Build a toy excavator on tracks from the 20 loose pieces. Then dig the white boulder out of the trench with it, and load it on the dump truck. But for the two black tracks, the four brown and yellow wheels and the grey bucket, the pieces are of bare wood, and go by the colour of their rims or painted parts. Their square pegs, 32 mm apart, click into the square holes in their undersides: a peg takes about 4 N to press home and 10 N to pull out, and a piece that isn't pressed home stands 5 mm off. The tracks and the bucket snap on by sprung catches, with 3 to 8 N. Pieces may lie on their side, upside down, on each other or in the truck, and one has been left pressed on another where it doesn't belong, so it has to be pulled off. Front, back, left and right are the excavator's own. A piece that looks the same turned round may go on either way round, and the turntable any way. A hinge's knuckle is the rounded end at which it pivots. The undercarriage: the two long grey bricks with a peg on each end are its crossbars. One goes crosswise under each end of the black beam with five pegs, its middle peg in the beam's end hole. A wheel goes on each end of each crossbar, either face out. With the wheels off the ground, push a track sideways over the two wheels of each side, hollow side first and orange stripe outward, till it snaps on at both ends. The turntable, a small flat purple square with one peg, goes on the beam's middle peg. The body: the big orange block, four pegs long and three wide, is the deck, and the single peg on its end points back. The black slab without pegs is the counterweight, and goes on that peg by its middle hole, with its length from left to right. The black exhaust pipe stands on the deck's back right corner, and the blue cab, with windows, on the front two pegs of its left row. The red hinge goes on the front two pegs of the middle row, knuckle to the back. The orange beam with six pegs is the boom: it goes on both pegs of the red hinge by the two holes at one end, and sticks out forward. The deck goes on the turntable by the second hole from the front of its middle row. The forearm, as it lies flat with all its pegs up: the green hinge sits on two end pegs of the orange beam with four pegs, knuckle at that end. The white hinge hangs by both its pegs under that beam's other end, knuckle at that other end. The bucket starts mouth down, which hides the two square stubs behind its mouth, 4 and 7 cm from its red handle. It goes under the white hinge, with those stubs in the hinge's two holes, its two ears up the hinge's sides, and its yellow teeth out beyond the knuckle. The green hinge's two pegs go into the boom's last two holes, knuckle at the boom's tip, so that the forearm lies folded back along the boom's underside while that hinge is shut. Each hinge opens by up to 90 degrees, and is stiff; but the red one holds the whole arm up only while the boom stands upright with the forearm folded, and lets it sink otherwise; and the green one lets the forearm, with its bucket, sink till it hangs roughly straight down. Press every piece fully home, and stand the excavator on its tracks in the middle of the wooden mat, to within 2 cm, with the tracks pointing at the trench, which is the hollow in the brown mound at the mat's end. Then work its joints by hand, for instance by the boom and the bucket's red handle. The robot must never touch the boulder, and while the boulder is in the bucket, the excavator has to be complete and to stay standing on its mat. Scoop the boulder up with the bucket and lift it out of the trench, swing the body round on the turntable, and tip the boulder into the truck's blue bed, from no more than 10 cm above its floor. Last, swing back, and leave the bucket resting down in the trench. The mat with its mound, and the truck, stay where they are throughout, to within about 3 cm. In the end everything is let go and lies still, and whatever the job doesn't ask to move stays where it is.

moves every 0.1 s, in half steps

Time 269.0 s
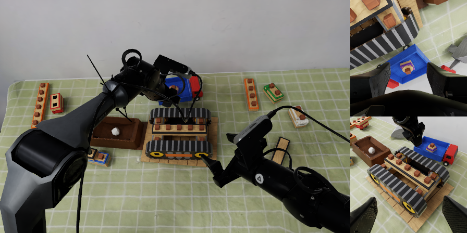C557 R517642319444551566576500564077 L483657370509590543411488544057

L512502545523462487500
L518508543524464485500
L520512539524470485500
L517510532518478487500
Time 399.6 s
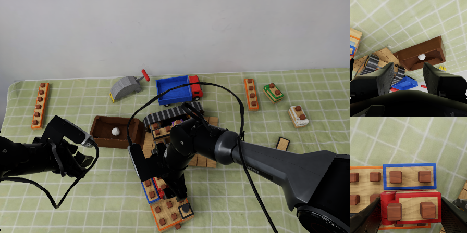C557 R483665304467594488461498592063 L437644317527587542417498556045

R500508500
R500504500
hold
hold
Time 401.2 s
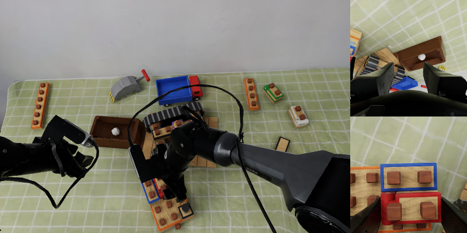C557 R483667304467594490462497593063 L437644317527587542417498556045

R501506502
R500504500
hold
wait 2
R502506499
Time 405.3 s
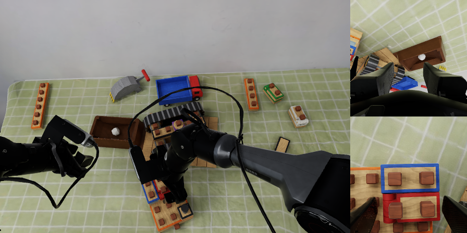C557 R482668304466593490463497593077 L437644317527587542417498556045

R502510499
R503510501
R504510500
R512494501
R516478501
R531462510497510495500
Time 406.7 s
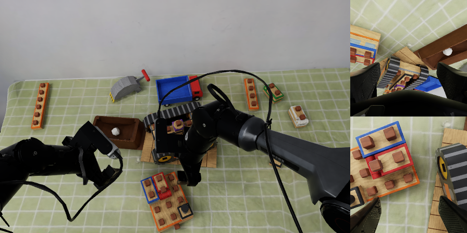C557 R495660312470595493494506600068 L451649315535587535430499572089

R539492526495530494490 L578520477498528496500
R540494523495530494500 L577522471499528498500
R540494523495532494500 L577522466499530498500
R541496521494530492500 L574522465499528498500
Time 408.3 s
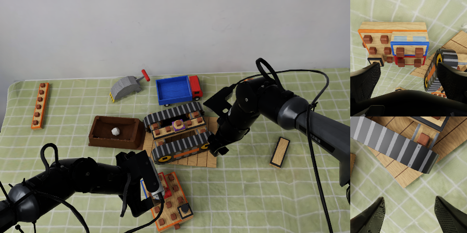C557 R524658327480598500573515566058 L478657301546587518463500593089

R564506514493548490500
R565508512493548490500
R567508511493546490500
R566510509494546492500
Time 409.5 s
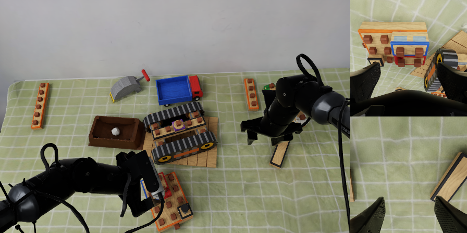C557 R552663331492600501599508493058 L478657301546587518463500593089

R565512498498548490500
R561512498498544492500
R555510499498538492500
R547508500501532493500
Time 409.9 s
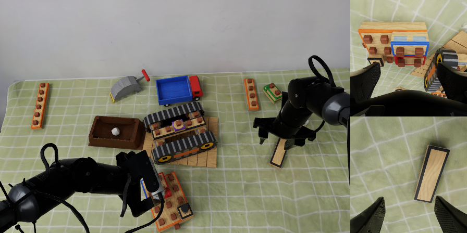C557 R560665330496600499595504470058 L478657301546587518463500593089

R532504503502520495500
R528504503502518495500
R525502502502516495500
R527504501502516495500
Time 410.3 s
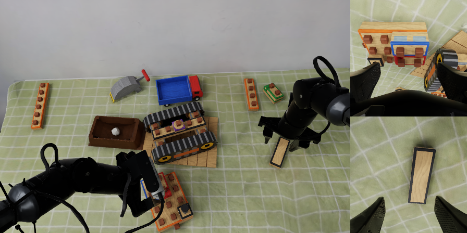C557 R564665330497600499592502460058 L478657301546587518463500593089

R529504500502516495500
R527504501502516495500
R527504501502516495500
R523502502502512495500
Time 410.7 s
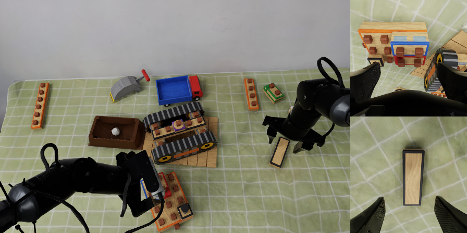C557 R566666329498600499588501453058 L478657301546587518463500593089

R517500503503506496500
R512500503
R510500502
R508500503
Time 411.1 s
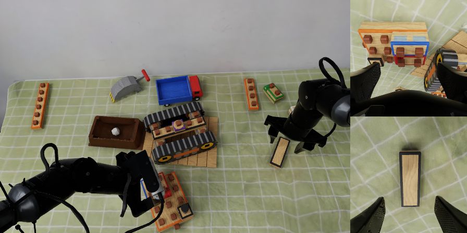C557 R567666329499600499588501452058 L478657301546587518463500593089

R508500503
R508500503
R505500502
hold
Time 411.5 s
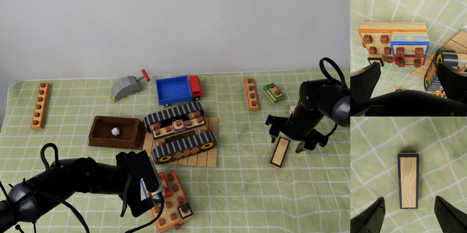C557 R568666330500600500588501452058 L478657301546587518463500593089

hold
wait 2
R500512500 L505510502
R502524499 L511522506
R502540499 L519534507
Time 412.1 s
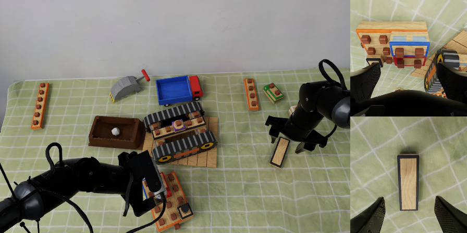C557 R568667330500600502587501452058 L479659302546587518463500593089

R501548502 L519536507
R501550502 L518534505
R500536500 L511522504
R502532499 L508518503
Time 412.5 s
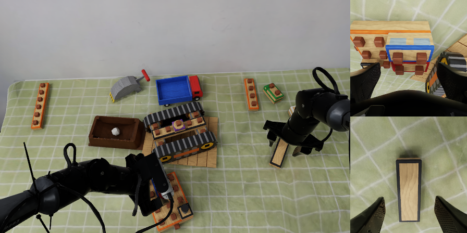C557 R568673330500600502587501452058 L482664303546587519463500593089

R501530497 L507518501
R501530497 L507518501
R501530497 L507518501
R501524497 L504514500
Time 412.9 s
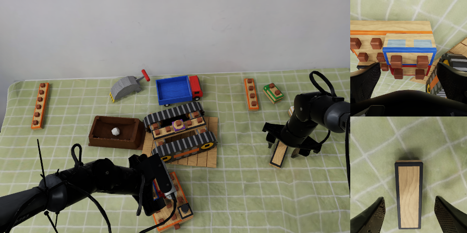C557 R568676330500600502587501452058 L483667303546587519463500593089

R501524497 L504514500
R500526496 L506514499
R500524496 L504514500
R500520496 L501510497
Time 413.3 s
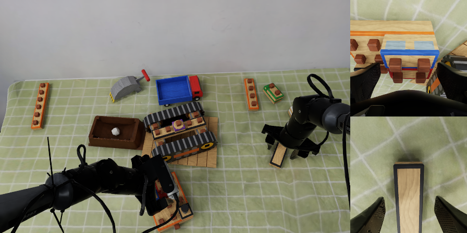C557 R568678330500600502587501452058 L484668304546587519463500593089

R499514498 L499504498
R500512496 L498502496
R500512496 L498502496
R498510496 L498502496
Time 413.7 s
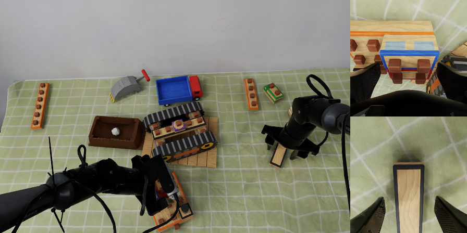C557 R569679330500600502587501451058 L484669304546587519463500593089

R499508498 L498502496
R499506498
hold
hold
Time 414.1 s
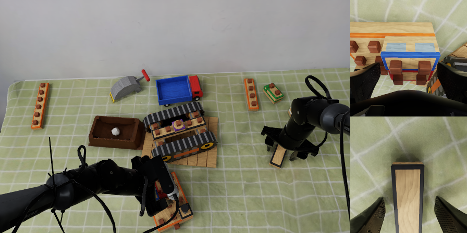C557 R569680330500600501587501451058 L484669304546587518463500593089

hold
hold
R500500500500500500460 L502500499499500498460
R500500500500500500460 L500500500499500498460
R500500500500500500475 L500500500500500500475
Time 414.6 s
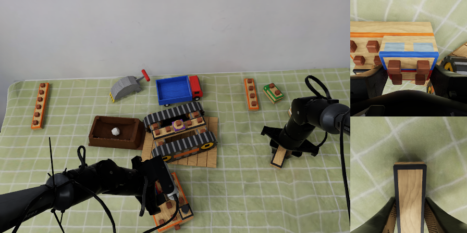C557 R569680330500600501587501451031 L484669304546587519463500593063

R500500500500500500488 L500500500500500500488
R500500500500500500488 L500500500500500500488
R500500500500500500488 L500500500498500501488
R500482500 L500490500
R501464497 L498482501
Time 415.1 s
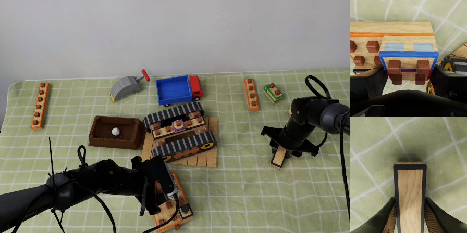C557 R569680330500600500587500451031 L484669304546587519463500593063

R495434498507500501490 L505456506498496496490
R487406501514498502490 L516432510498492492490
R477384498524498504490 L537408527494482483490
R468374493529496506490 L554396541491472476490
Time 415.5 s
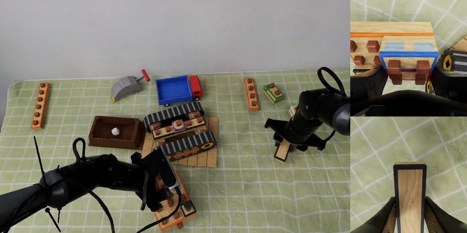C557 R567666330499599510588506453031 L487662304547587516458506591063

R462370480533496509490 L561392545486468471490
R461374468534494511490 L562390542486466469490
R459378455533494513490 L559386536483468468490
R461380450534494515490 L556384536480468467490
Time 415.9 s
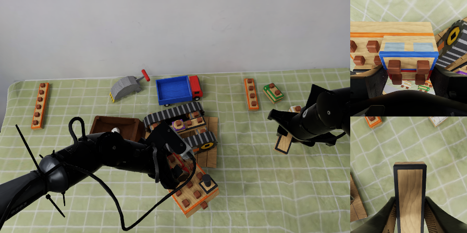C557 R562645327494595530589519458031 L496647310556581517445522580063

R459386440533496520490 L554380530480470467490
R455392433533496524490 L552378526478470468490
R452404425531496529490 L545382521477472469490
R448414423529496533490 L542388518478474471490
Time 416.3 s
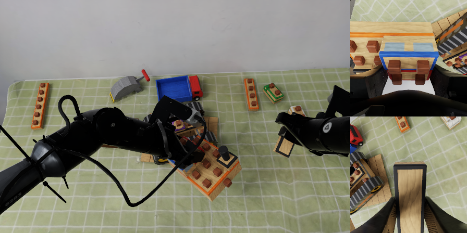C557 R555628317482586548586538466031 L504631313565575516438539568063

R447428425521496536490 L530408512482480475490
R446440428516498539490 L525422511486484480490
R460460448510498531490 L517442508493488486490
R459466451506498532490 L511456508497492488490
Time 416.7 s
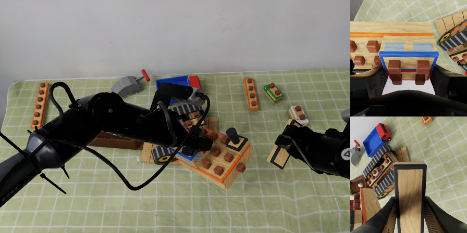C557 R548619307467576556578556471031 L507624314568572515436549559063

R453464447506498537490 L508466507500494491490
R446460441507498543490 L506470508503498492490
R447460443506498546490 L506470508505498491490
R463468462505498535490 L507468510506498493490
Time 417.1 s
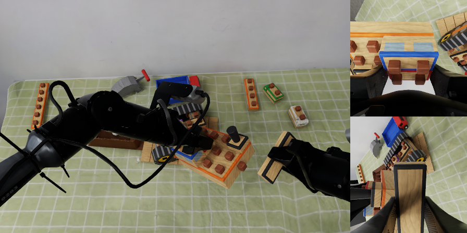C557 R541615299452566557565571472031 L507623314569571514436550558063

R466468470505498531490 L506472508506498493490
R469468471505498531490 L504480505504498494490
R471468471505498529490 L501490502
R476474476505498524490 L501492502
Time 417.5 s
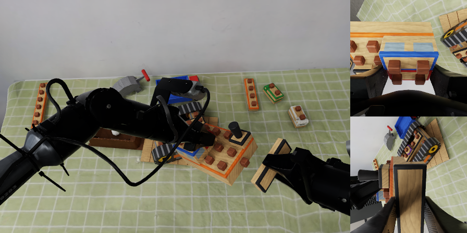C557 R537611294443558557554580473031 L508621315570570515436551558063

R475478485505498520490 L499494503
R476484491503500516490 L499496503
R478488495505500515490 L498496501
R487488500505500511490
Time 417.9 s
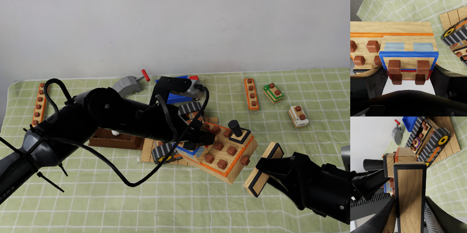C557 R533610292438554557548584473031 L508620315571569516437551558063

R491492504505500506490
R490494507506500504490
R486498509
R489500510
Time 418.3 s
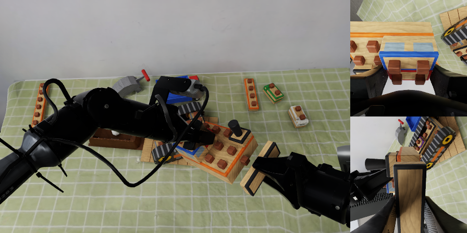C557 R531610293436551558546585475031 L508619315571569516437551558063

R495500509
R498498505
R497498504
R497498504
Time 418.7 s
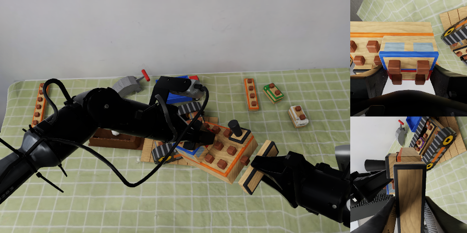C557 R531610294437551558546585475031 L508619315571569516437551558063

R499496503
hold
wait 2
R495502504
R493506508499498503490
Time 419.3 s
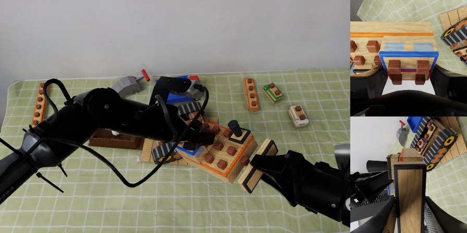C557 R530610294437551558546586476031 L508620315571569516437551558063

R493508508
R492510506
R490508507
R492506506
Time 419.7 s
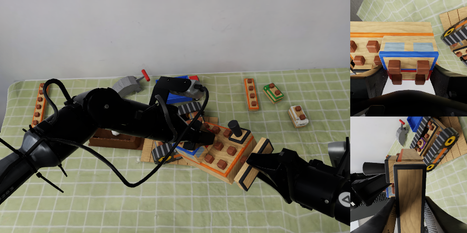C557 R529612296436550558545586476031 L508620315571569516437551558063

R495502503
hold
hold
hold
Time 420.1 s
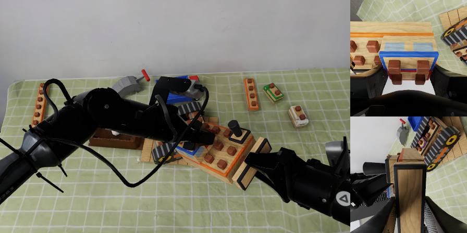C557 R529612296435550558545586476031 L508620315571569516437551558063

hold
R502502499
R501502497
R501504497499502498490
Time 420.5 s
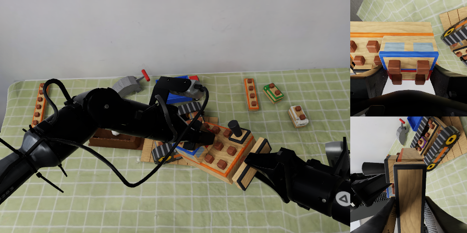C557 R529612296436550558545586475031 L508620315571569516437551558063

R500504500
hold
hold
hold
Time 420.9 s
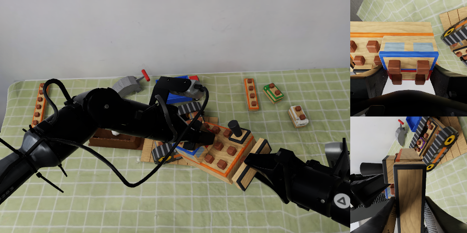C557 R529612296436551558545586474031 L508620315571569516437551558063

hold
R498500501
R496502502
R495504504
R494504505
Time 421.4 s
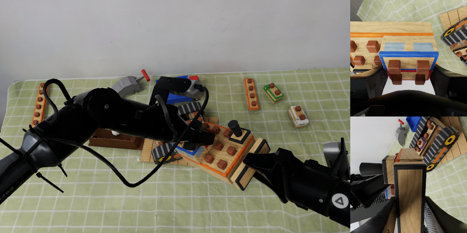C557 R528613296436551558545586474031 L508620315571569516437551558063

R494504505
R494504505
R497502504
hold
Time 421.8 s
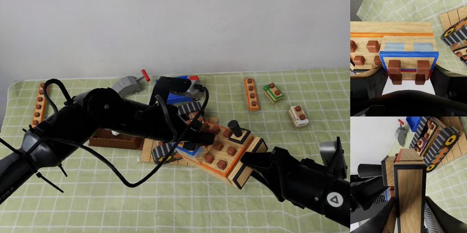C557 R527613297437551558545586474031 L508620315571569516437551558063

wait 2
R498502501 L504498498
R496504502 L506496495496500497490
R497504504 L512490488496502495490
R495506504 L517488483495502494490
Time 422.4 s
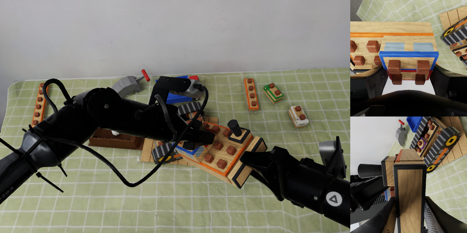C557 R527613297437550559545586475031 L507620315571569517436551558063

R496508502 L519486480494504492490
R497508504 L522484476492504493490
R496508502 L523480474493506490490
R496510502496500497490 L526476470493506490490
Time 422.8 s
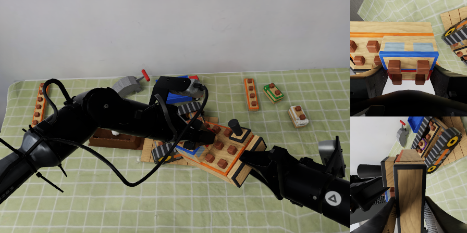C557 R527613297436550559545586475031 L508619315571568516437552557063

R496512502 L527474468493506490490
R496512502 L528472465490506489490
R496512502 L529470462490506489490
R496512502 L529470462490506489490
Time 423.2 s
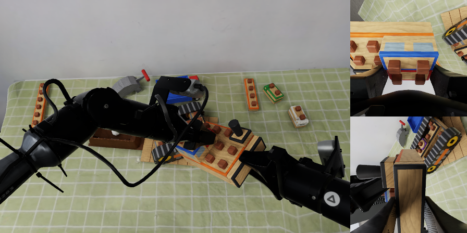C557 R527613297437550559545586475031 L508619315571568516437552558063

R496512502 L530470464490506489490
R496512502 L530470464490506489490
R496512502 L529470462490506489490
R496510502 L529470462490506489490
R496510502 L530470464490506487490
R496510502 L530470464490506487490
R496510502 L529470462490506489490
R496510502 L529470462490506489490
R496510502 L530470464490506487490
R498510501 L522478472491504491490
R498508501 L515486480495504494490
R498506501 L511490486496502495490
R498506501 L508492489496502497490
R500504500 L507494492496500497490
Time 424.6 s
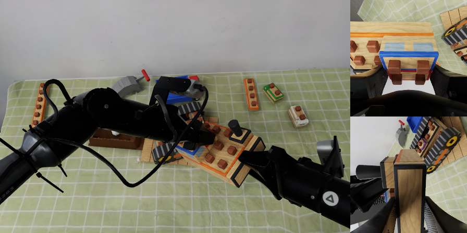C557 R527614298437551559545586475031 L508620315571568516437552558063

L505496496497500499490
R502500495 L501498497
R505496491498498501490 L500500500499500503490
R508494489 L496502502
R508494489
R507496490
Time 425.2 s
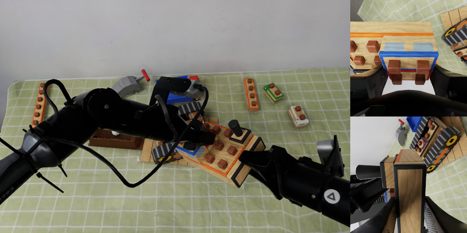C557 R527614298436551558545586475031 L508620315571568516437552558063

R505498491
R505498491
R505498491
R505498491
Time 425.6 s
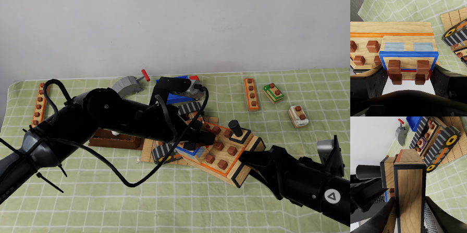C557 R527614297436551558545585475031 L508620314571569516437552557063

R505500491
R504500494
R503502496 L500502504
R503502496 L498502505
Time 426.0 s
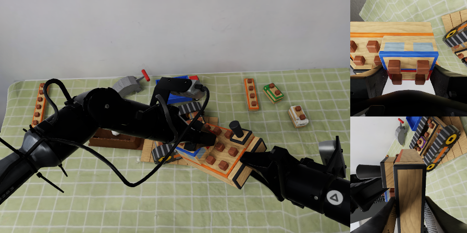C557 R527613297436551557545585474031 L508619314571569515437553557063

L498502505
L498500505
L496502506
R502502499499500498516 L495504518507504506490
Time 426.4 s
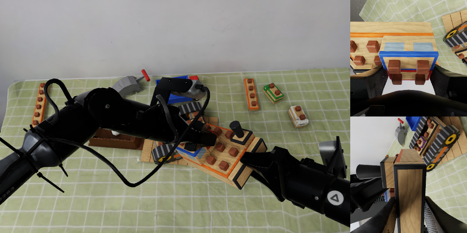C557 R527613297436551557545585474033 L508619314571569515437553557063

R502502499499500498516 L496506529511508508490
R509492491500500500511 L489512552520516515490
R517476485 L491520562523522520490
R534470497508504498500 L486526569525526526490
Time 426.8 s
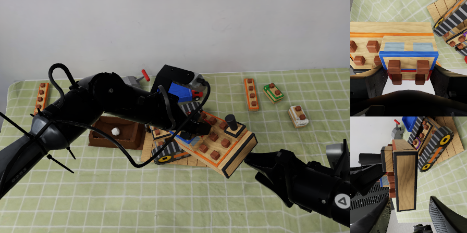C557 R531613295438553558546584472045 L506621323566573517439539569063

R544470510510508493500 L482528570525528526490
R548480537515512484500 L478530567523526525490
R547488558518514478500 L477530564521526526490
R536494558518512481500 L482524546516520519490
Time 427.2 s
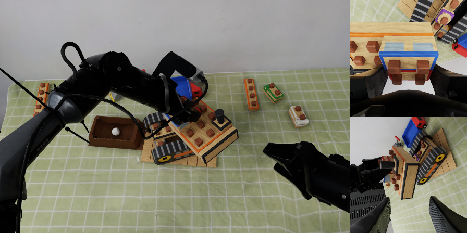C557 R539610299446553565551582475045 L502625336558579519446520581063

R538498568518514478500 L479526545514520520490
R542496580521516475500 L475528551515522522490
R536494572520514477500 L480524542513520518490
R537490575524512476500 L479524536509516515490
